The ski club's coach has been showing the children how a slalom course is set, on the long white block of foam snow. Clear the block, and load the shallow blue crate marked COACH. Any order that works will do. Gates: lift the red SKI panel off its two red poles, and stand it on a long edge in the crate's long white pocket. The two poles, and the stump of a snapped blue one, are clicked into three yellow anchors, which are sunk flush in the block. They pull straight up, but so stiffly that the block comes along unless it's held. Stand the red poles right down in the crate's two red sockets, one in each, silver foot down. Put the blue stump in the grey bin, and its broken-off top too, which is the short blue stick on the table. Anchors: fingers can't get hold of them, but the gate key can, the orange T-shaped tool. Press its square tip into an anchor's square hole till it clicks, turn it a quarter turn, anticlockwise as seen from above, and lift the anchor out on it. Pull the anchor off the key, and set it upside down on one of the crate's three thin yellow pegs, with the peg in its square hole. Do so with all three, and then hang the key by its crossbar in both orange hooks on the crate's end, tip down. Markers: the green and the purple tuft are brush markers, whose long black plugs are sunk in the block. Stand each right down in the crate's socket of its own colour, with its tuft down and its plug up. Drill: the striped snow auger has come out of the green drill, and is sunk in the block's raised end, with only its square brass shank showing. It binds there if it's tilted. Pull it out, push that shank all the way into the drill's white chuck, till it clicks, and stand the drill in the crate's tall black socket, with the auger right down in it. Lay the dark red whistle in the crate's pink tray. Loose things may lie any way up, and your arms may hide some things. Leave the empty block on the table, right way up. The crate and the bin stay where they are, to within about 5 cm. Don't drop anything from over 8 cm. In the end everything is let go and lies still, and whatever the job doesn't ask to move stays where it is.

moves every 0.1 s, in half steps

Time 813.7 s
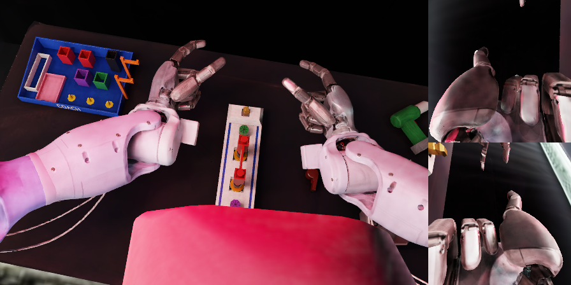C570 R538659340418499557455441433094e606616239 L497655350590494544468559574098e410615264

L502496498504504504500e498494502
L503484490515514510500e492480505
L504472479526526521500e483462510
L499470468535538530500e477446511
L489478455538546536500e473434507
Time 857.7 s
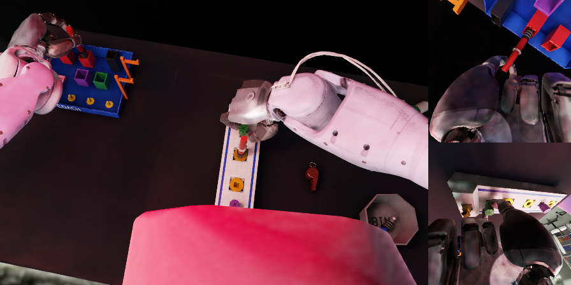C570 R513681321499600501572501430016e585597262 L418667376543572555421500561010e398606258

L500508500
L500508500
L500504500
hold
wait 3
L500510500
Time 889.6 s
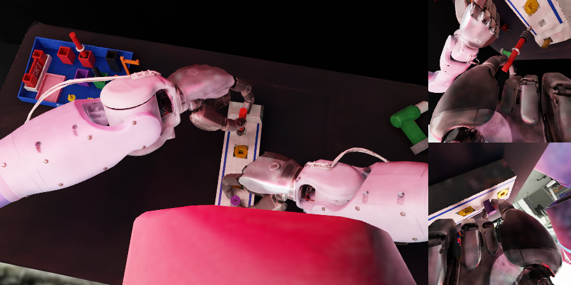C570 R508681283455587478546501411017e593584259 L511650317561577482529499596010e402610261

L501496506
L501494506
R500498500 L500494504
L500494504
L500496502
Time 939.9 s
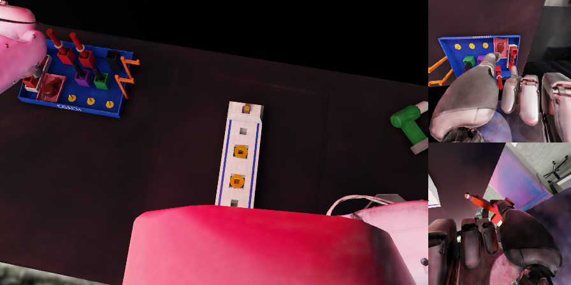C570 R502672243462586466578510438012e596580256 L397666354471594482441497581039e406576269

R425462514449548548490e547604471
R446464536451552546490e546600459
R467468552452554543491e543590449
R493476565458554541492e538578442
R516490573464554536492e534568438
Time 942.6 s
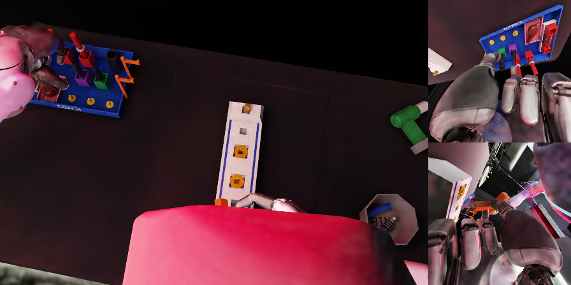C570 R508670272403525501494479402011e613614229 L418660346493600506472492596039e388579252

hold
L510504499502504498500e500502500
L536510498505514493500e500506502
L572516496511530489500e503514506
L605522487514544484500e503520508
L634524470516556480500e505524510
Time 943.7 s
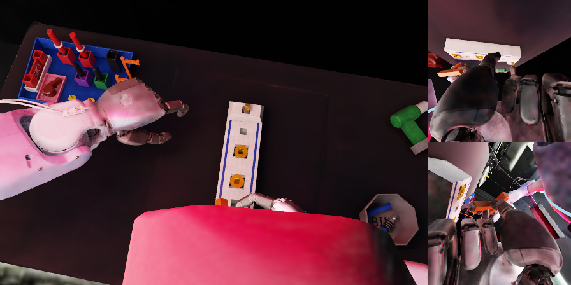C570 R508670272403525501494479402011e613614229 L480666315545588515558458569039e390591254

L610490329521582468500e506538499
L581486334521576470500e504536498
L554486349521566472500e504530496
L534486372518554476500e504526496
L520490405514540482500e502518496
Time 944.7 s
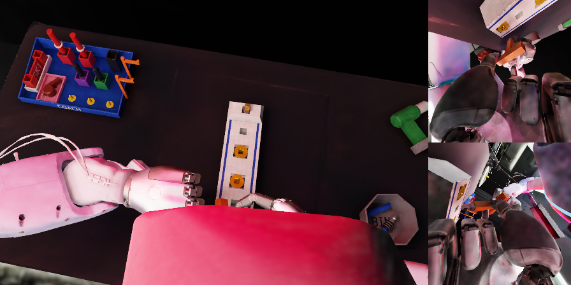C570 R508670272403525501494479402011e613614229 L497662271571570490571430510039e392600254

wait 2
L502504502500500500492
L504506502500500500492
L506508501
L506508501
L504504500
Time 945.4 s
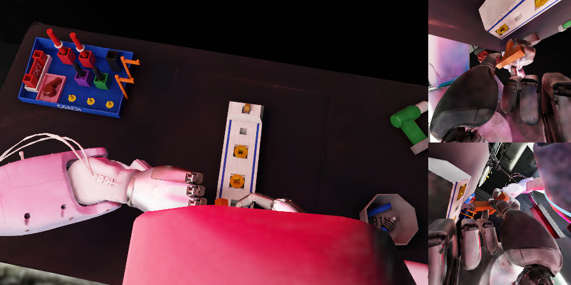C570 R508670272403525501494479402011e613614229 L498664272571570490571430510033e393601255

L504504500
L506504499
L506504499
L506506499
L506506499
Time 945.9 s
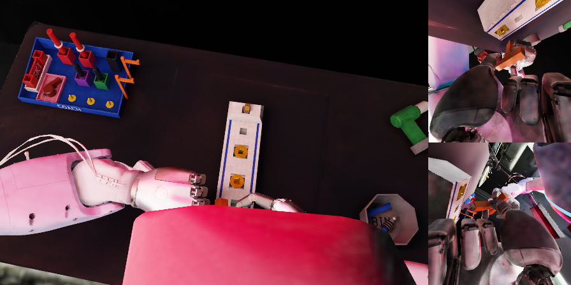C570 R508670272403525501494479402011e613614229 L500665271571570490571430510033e394602256

L506506499
L506504499
L506504497500500500493
L504506500500500500493
L504506500
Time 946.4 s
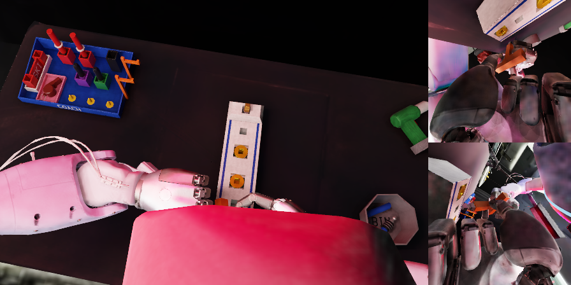C570 R508670272403525501494479402011e613614229 L501666271571570490571430510026e395603256

L502502500500500500475
L500500500500500500475
L500500500500500500488
L500500500500500500488
L500500500500500500488
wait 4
R500500500500500500518
R500500500500500500518
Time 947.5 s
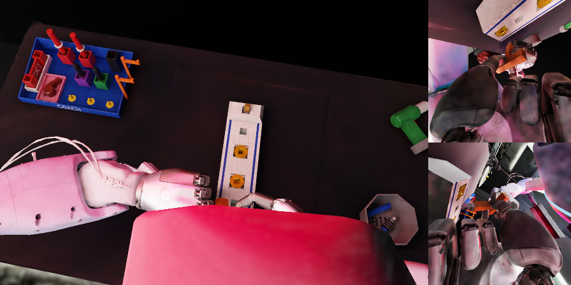C570 R508670272403525501494479402016e613614229 L501666271571570490571430510014e395603257

R500500500500500500513
hold
hold
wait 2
R512480497500500500507
R525460493500500500507
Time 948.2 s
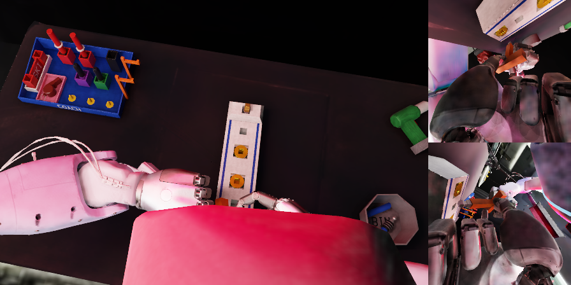C570 R510667271403525501494479402027e615612227 L501666271571570490571430510014e395603257

R531456491
R531456491
R518474496
R504494500e504500485
Re501506490
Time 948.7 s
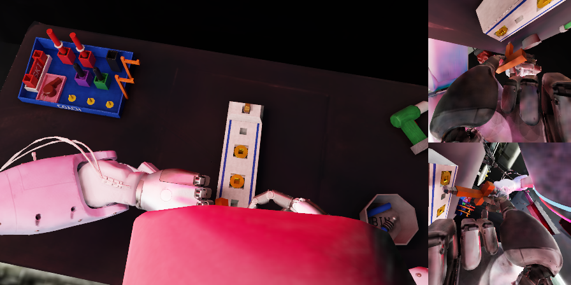C570 R515660270403525501494479402029e619607221 L501666271571570490571430510014e395603257

hold
hold
hold
hold
hold
R504498504e502500496
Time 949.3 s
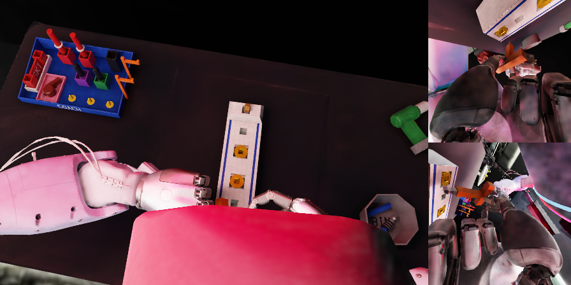C570 R515660270403525501494479402029e620607220 L501666271571570490571430510014e395603257

R514494517506500501500e503504488
R532492533512500503500e504506477
R549490545514500502500e507506471
R564490549516500500500e508504465
R576490548516500498500e508502463
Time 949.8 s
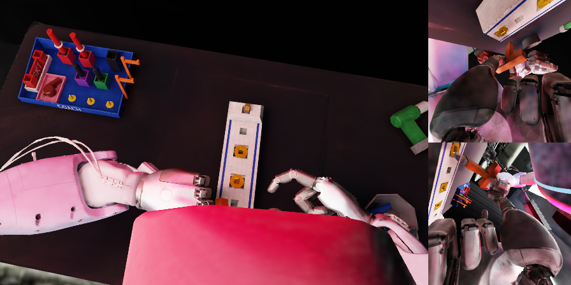C570 R526658281403523503495491401029e621608214 L501666271571570490571430510014e395603257

R581490542514502497500e508498463
R578490534512502495500e507496467
R563492523510500495500e505494475
R539496512506500495500e502496486
R517500504e501498494
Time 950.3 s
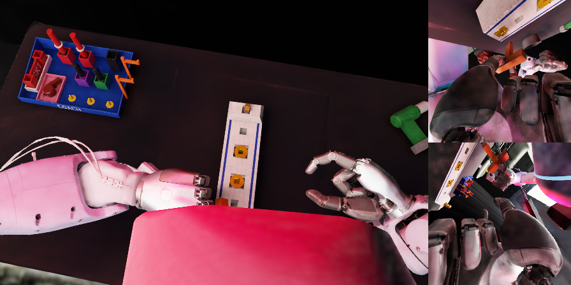C570 R542655287404526506494499400029e622608207 L501666271571570490571430510014e395603257

hold
hold
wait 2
L504500500500502502490e505498506
L514496500499506508490e512492515
L528494501500508516490e521486528
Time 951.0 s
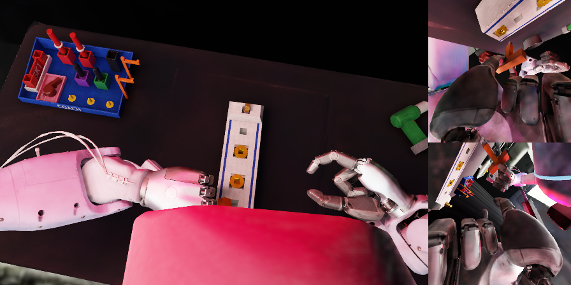C570 R542655287404526506494499400029e622608207 L503666271567573488574433509014e397602259

L536492500503512524490e528476537
L538490498503514532490e537464544
L532490495506516538490e543454548
L521492494508516541490e545446545
L508494495509514545490e547438541
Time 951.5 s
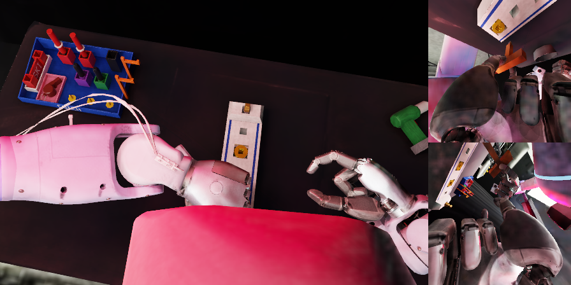C570 R542655287404526506494499400029e622608207 L511664271537592485592462495014e407591270

L494496499511514547490e548434535
L484496502513512545490e543438526
L480496502514508541490e536444516
L480496504511504531490e527456511
L486496503506502517490e517474504
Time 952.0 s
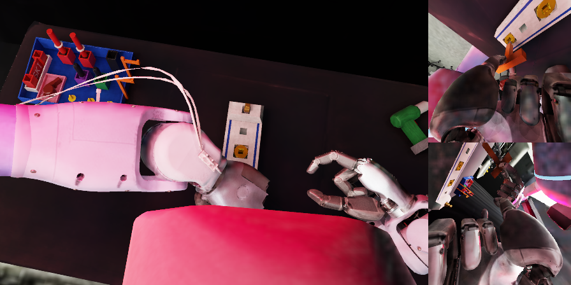C570 R542655287404526506494499400029e622608207 L507663271502600494599497486014e416577276

L494498503503500506490e506490501
hold
hold
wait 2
L502504498
L502506498
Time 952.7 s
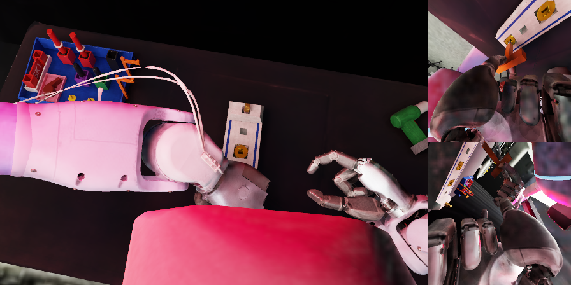C570 R542655287404526506494499400029e622608207 L506663271501600495599499486014e417576276

L500506498
L500508500
L500508500e515484504
L500508500e517480504
L500506502
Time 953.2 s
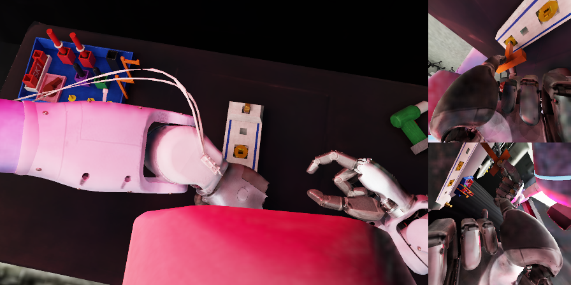C570 R542655287404526506494499400029e622608207 L506665271501600495599499486014e419574277

L500508500
L500508500
L500508500
L502508500e515488504
L500508500e517484504
